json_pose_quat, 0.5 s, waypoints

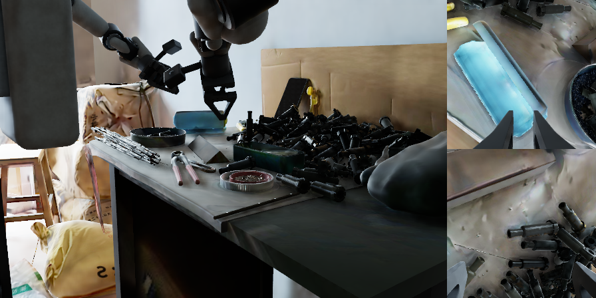R 376 41 110, 38 37 -85, 40 76 51, 75. L 431 351 123, 26 -78 -57, -86 -46 23, 14. Camera -178 -750 210, 57 80 -20, 82 -58 0
{"right": {"position": [0.376, 0.041, 0.110], "rotation": [0.139, 0.250, 0.928, 0.237], "gripper": 0.075}, "left": {"position": [0.431, 0.351, 0.123], "rotation": [0.320, 0.787, -0.409, 0.333], "gripper": 0.014}}

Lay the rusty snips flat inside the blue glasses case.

{"right": {"position": [0.355, -0.152, 0.114], "rotation": [0.066, 0.231, 0.965, 0.103], "gripper": 0.076}, "left": {"rotation": [0.320, 0.786, -0.410, 0.333]}}
